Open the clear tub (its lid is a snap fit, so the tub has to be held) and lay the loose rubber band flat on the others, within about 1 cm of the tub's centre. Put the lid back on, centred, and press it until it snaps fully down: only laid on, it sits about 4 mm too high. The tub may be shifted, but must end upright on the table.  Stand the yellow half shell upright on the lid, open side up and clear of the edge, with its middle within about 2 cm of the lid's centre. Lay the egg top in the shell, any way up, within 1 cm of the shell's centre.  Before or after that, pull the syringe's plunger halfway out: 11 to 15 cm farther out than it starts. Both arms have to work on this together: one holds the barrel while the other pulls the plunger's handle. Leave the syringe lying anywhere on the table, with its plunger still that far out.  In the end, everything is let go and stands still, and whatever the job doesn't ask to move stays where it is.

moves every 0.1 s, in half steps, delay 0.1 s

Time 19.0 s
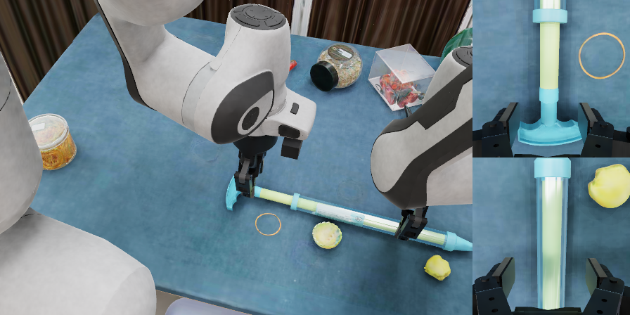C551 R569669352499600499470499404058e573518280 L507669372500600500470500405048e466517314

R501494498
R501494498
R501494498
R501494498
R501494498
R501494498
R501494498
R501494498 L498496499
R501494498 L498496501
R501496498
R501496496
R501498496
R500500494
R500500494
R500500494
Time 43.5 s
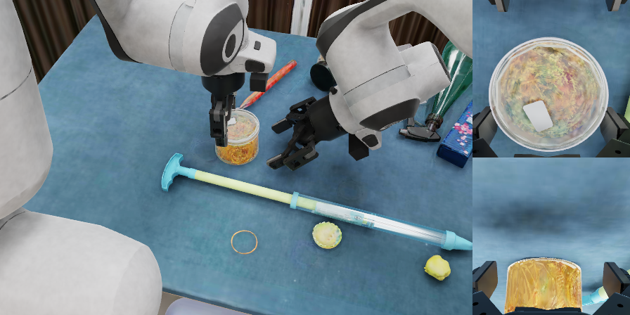C551 R515673395428569509486498401085e581545314 L495667401501600498484498401082e464521327

R490490523505502505500
R489492520503500505500
R491494513
R493498506
hold
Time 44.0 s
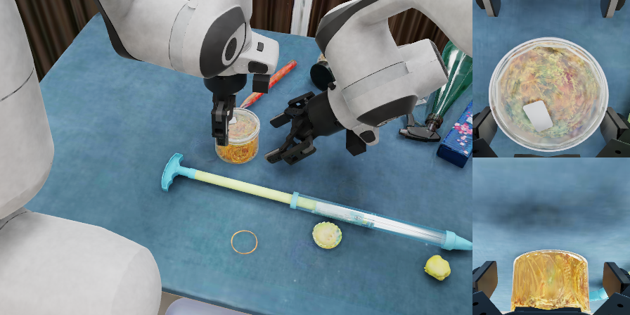C551 R514672398427568511485500401085e581546314 L496667401500600500485500401082e464521327

hold
L499496498
R501496498 L499496498
R501496498 L499496498
R501496498 L499496498
R501496498 L499496498
R501496498 L499496498
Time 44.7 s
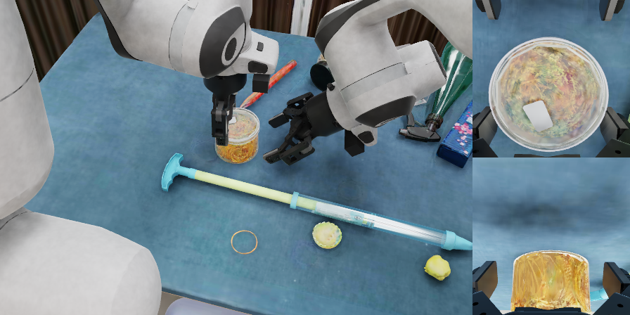C551 R514672398427567510485500401085e581546315 L495667401500600500485500401082e464521327

R501496498 L499498498
R504498499 L499498498
R504498499 L499496498
R504498499 L499496498
R504498499 L499498498
R504498499 L499498498
R504498499 L499498498
L499498498
L499498498
L499498498
hold
R484498500
R468498502
R453498504
R444498506
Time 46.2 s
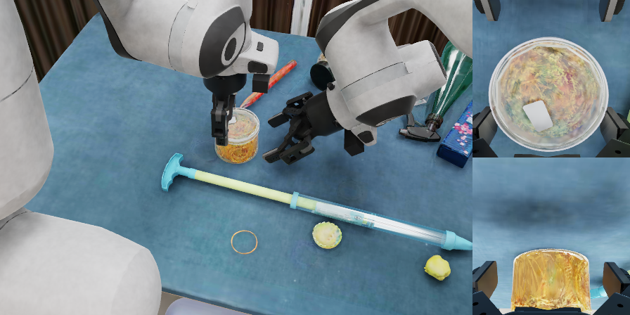C551 R513671398426567510486499401085e581546315 L495667401500600500485500401082e464521326

R445502510
R452506513
R460510514499506498500
R469512514499508498500
R479514514499508498500
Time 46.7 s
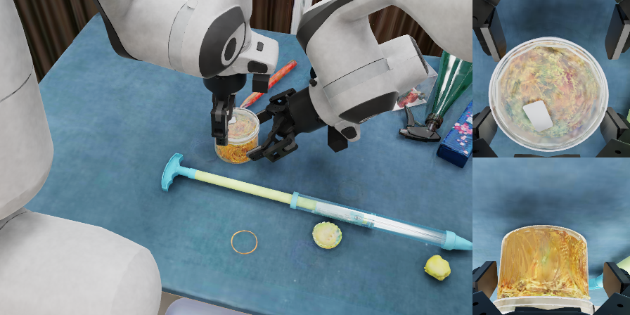C551 R505669398426566508489500401085e578546315 L495666401500600500485500401082e464521326

R485516512499508498500
R487516514498506499500
R488516511498506499500
R488518511498506499500
R488518511498506499500
R488516511499506498500
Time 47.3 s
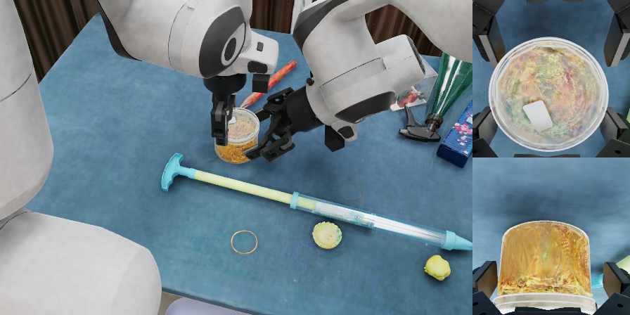C551 R504670398426567509487500401085e578547316 L495666401500600500485500401082e464521326

R490514509
R493508506500502500460
R497502503500502500460
R502496501500500500460
R502496499500500500460
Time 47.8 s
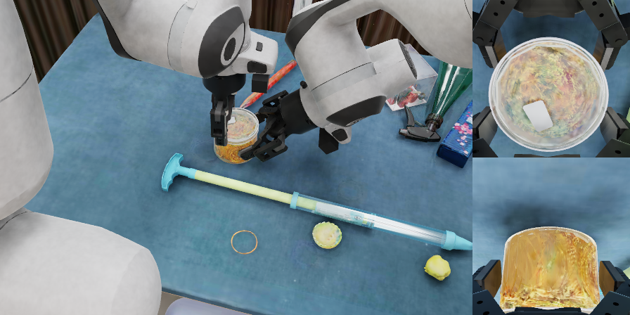C551 R503672399427567511485500401077e577549317 L495667401500600500485500401082e464521326

R502496499500500500460
R502496499500500500460
R502496499
R502496499
R502496499
R502496499
R502496499 L502488499
R502496499 L502476499
R502496499 L502466499
R501496498 L501460498
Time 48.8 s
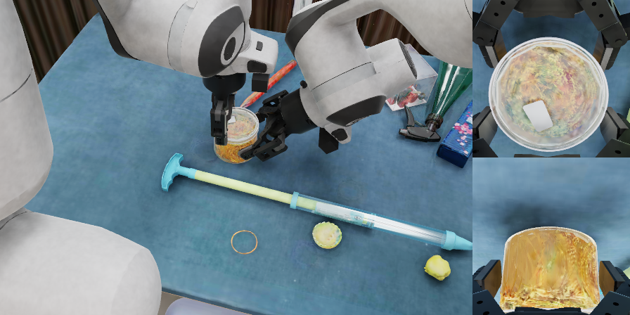C551 R503672400427567511485500401077e577549317 L495666401500600500485500401082e464521326

R501498498 L501462496
R501498496 L497468497
R501498496 L492476494
R501498496 L488482495
R501498496 L486484493
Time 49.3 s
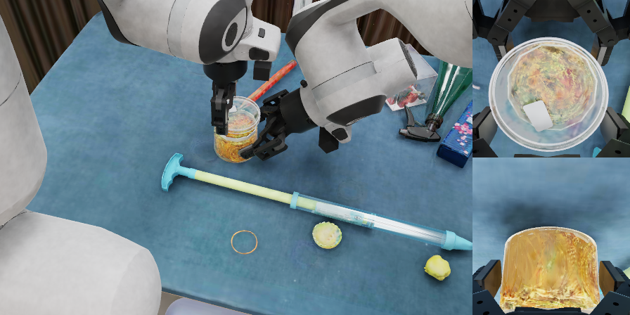C551 R503672400427567511485500401077e577549317 L496659402499600502484501401082e463519321

R501498496 L484484494
R501498496 L484488494
R501498496 L484492494
R501498496 L486498495
R501498496 L486500493
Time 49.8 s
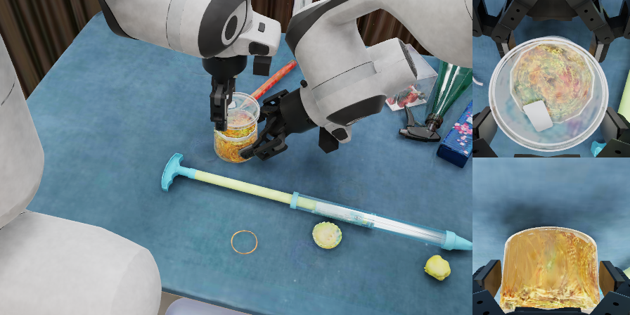C551 R503672400427567511485500401077e577549317 L495657402499600502485501401082e462518319

R501498496 L488502495
R501498496 L491500496
R501498496 L495500497
R501498498
hold
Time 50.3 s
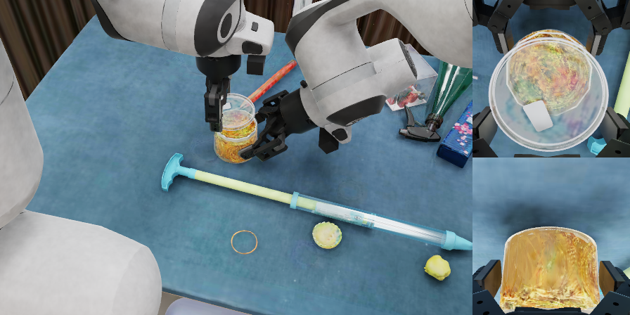C551 R503672400427567511485499401077e577549317 L493658402500600500485500401082e462518319

L504498499
L504500499
L504500499
L504500499
L504500499
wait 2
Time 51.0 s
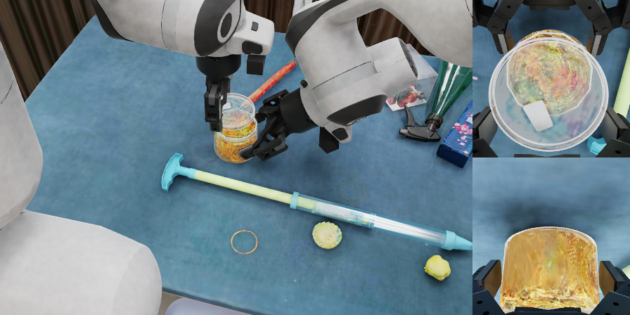C551 R503671399427567511485500401077e577548317 L493657401500600500485500401082e462518319

hold
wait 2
R500500500500500500514
R500500500500500500507
R500500500500500500507
hold
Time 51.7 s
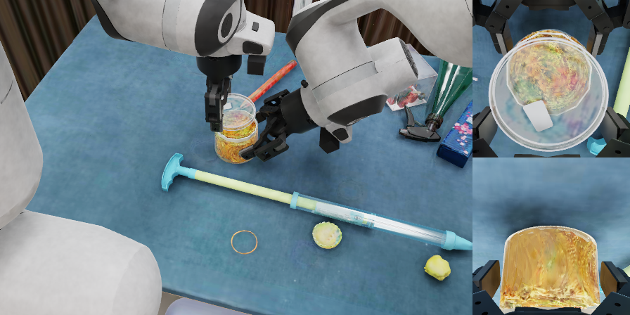C551 R503671399427567511485499401085e577548317 L493657401500600500485500401082e461518319

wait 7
R518496497 L474490505
R534490495 L451478509
R556482492 L421478514
R573474487 L401482517
R559450489 L391490516
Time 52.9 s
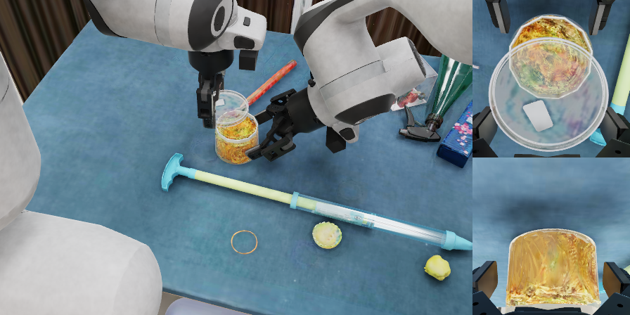C551 R507670399427567511484499401085e578547315 L488655403500600500485500401082e460517318

R537428490 L390498512
R511412480501496498460 L393502511
R494406470501496496460 L398502512
R486426448497498480460 L398502514
R486446429493500465460 L398502514
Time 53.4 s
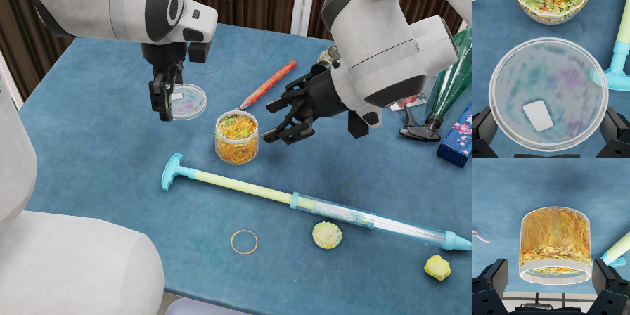C551 R513658398426566511485500401060e579538308 L469654405500600499486499401082e456516317

R485474411489500451474 L399502516
R485492403492500444482 L397502516
R485504401493500442493 L427502515
R487512404496500443500 L456502514
R490518407496500445500 L483502513
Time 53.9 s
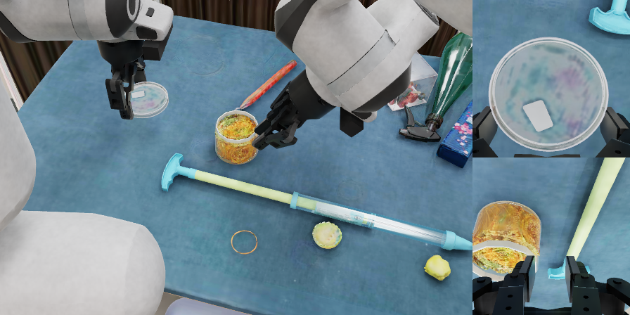C551 R509654381448585505486497401026e568526295 L452654407500600499486499401082e453516317

R492522413497500449500 L495502512
R493526417500500451500 L495502512
R491528420500500452500 L495502512
R488530422500500451500 L496504509
R485528425500500451500 L495506505
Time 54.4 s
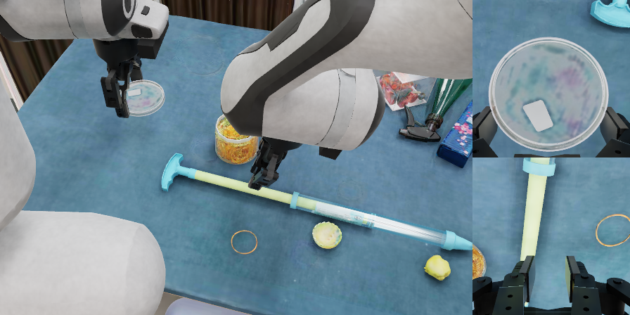C551 R508660363478597499485496401026e559522287 L452654408500600500485500401082e453516317

R485518452503500464500 L495508503
R484520461502500475500 L497508503
R490522470501498481500 L497508503
R495526472502498483500 L497506503
R495522481503498487500 L497504503
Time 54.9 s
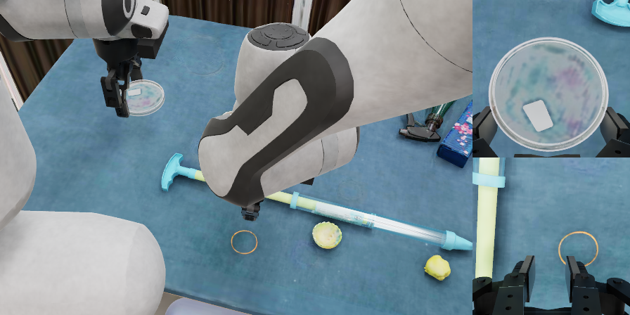C551 R506665353495600498484497401026e554522284 L451655408500600500485500401082e453517318

R491526490502498491500
R487528499502498493500
R487532505503498495500
R485536506
R483538506
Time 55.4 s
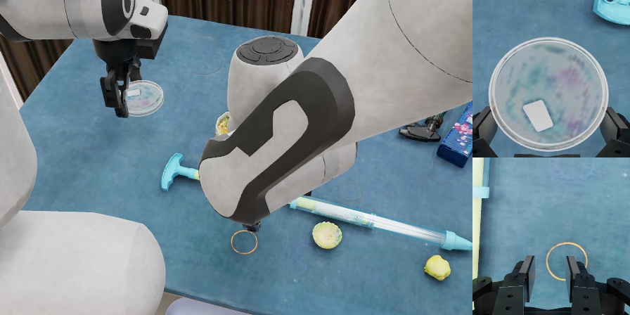C551 R507667351499600497484497401026e553522284 L451655408500600500485499401082e453517318

R482540509
R480540511506496498500
R479536514506496498500
R479530514506498498500
R479524514
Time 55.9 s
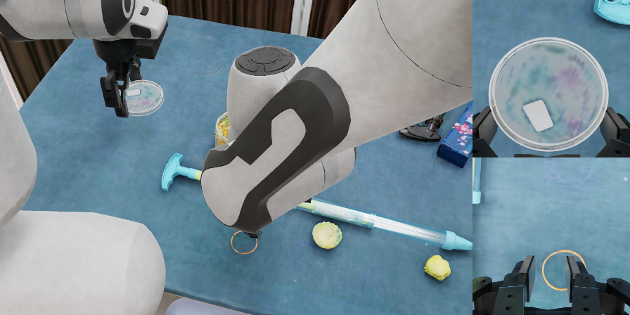C551 R508670350500600496484496401026e552523286 L451655408500600500485500401082e453517318

R477520514506498500500
R477518516506496500500
R477518516506496500500
R479518514
R484516510
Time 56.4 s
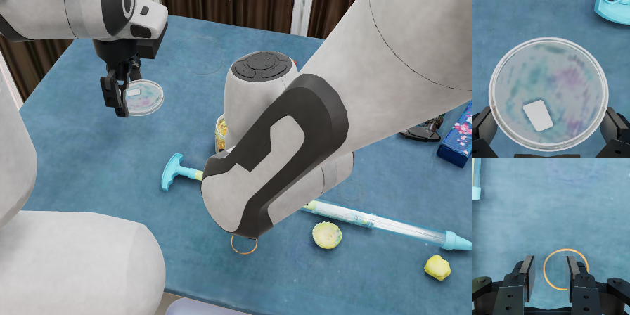C551 R506671350500600498485498401026e551524287 L451655408500600500485500401082e453517318

R490510509
R496504507
R502498506
R502494501
R504494499
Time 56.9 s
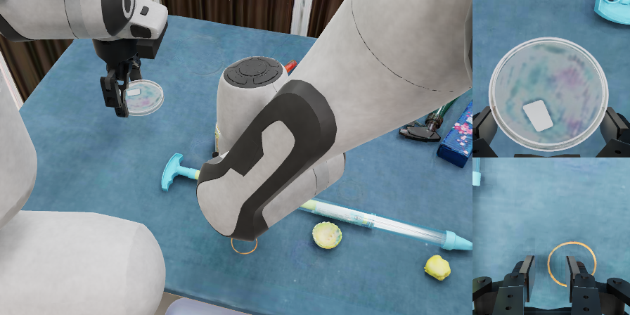C551 R504674352500600499485499401026e549526289 L451655408500600500485500401082e453517318

R503494495
R503494495
R503494495
R503494495
R503494495
R503494495
R503494495
R503494495
R503494495
R503494495
R503496495
R503496495
hold
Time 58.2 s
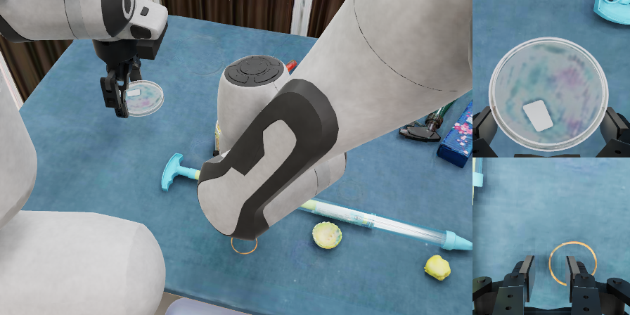C551 R505673352500600499485499401026e550526289 L451655408500600500485500401082e453517318

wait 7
R499510502
R497518503
R495522503
R495528503
R493530506
R491534506
R491532506
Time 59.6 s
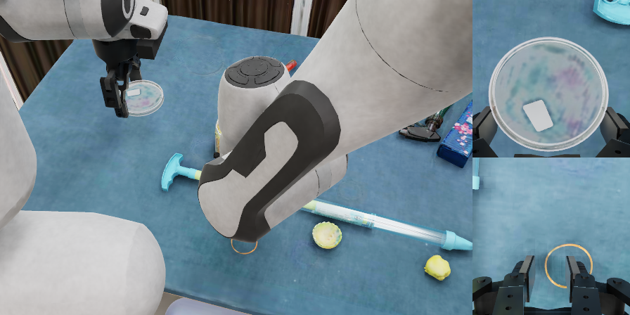C551 R505673351500600499486499401026e550525289 L451655408500600500485500401082e453517318

R492530508
R490526511
R488524511
R489524513
R489524513
R489522513
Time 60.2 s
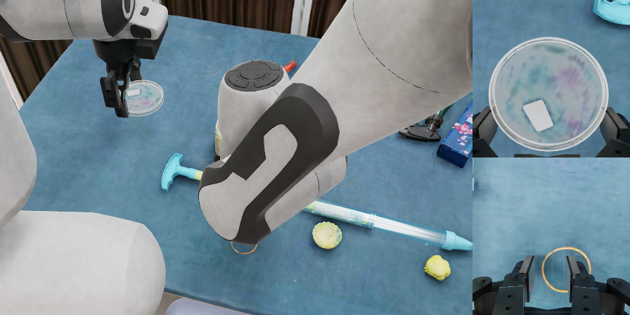C551 R505675350501600499486499401026e549526290 L451655408500600500485500401082e453517318

R490518511
R494512510
R498504507
hold
hold
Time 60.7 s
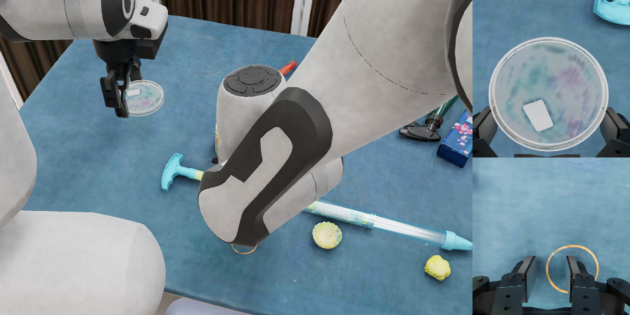C551 R504677351500600499485499401026e549528292 L451655408500600500485500401082e453517318

R499502502500500500474
R499502502500500500474
R499502502500500500475
R499504496500500500490
R498504494499500498495
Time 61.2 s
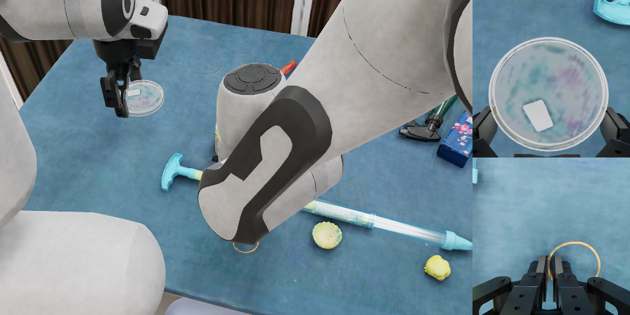C551 R504677352500600499485499401005e548528292 L451655408500600500485500401082e453517318

R498504494499500498495
R498504494500500500495
R498504494
R498504494
R498502494
R498502494
R498488494
R498474494
R498458494
R498444494
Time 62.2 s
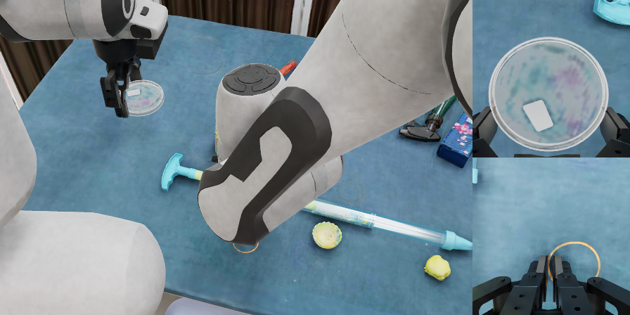C551 R504677353500600500485500401005e548528292 L451655408500600500485500401082e453517318

R500444492
R505450486
R508456481
R509462479
R510466477
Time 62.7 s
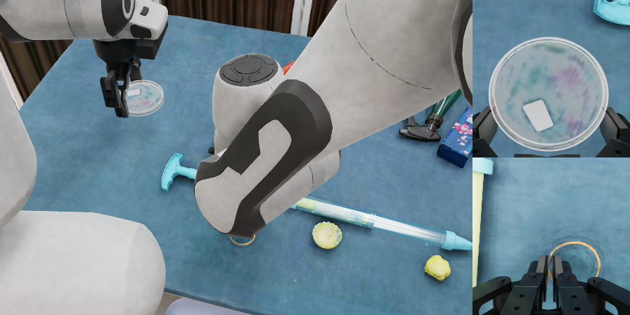C551 R503674355500600501485501401005e549527290 L451655408500600500485500401082e453517318

R510468477
R508468481
R507472486
R508478492
R508488498
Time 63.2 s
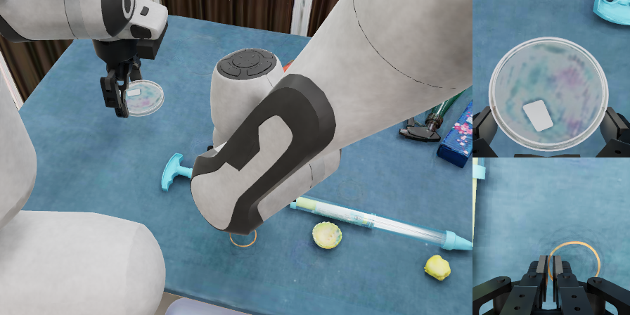C551 R503670352500600499484499401005e550525288 L451655408500600500485500401082e453517318

R506498500
R501504504
R497508503
R495508503
R493508504
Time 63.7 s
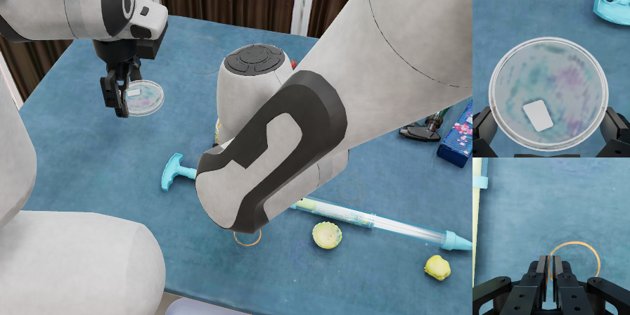C551 R505669351500600499485499401005e551523286 L451655408500600500485500401082e453517318

R495508503
R495508505
R495508505
R495508505
R495508505
R495506505
R496504507
R496502507
R497500505
hold
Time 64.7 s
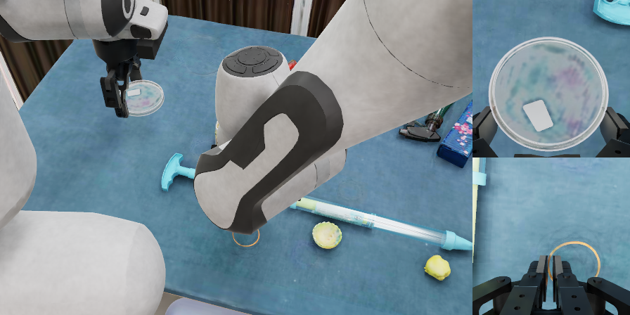C551 R504670352500600499485499401005e551524287 L451655408500600500485500401082e453517318

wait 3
R500476515
R500452531
R498438554
R502430570
R504432580
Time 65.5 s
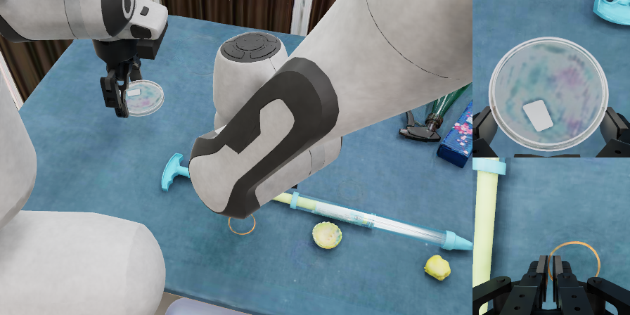C551 R502666357499600500485500401005e551524287 L451655408500600500485500401082e453517318

R507436581
R505448583
R503460584495498497495
R500476589495498497495
R497488594495500497495
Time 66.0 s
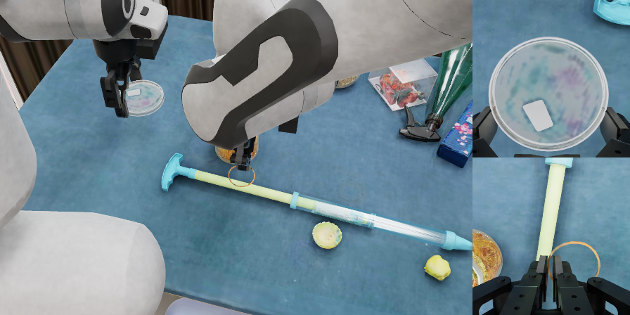C551 R502655373499600501485501401005e552525289 L451655408500600500485500401081e453517318

R497498598495500497495
R495504600495500497495
R495504600495498495495
R498504596495498495495
R499502575495498495495
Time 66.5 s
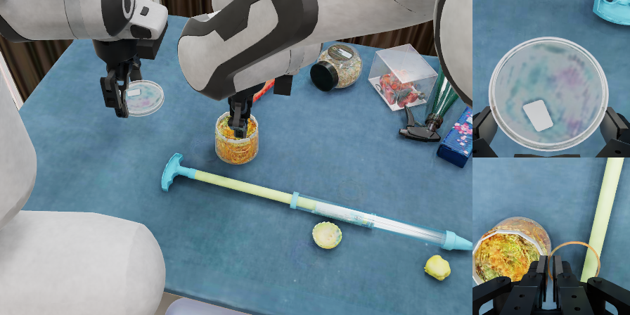C551 R501654392499600500485500401005e550532299 L451655408500600500485500401081e453517318

R500502564
R501502553
R504500547
R505500542
R507498533
